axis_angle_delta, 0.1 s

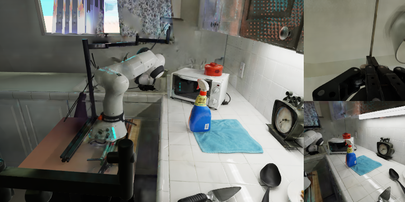R 108 791 96, -22 47 -85, -97 -9 21, 3. Camera 254 -977 741, -3 92 -39, 100 3 0

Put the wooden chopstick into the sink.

position: 0.7 0.7 -3.6; rotation: -0.76 -0.57 0.30 6.9; gripper: 0.0
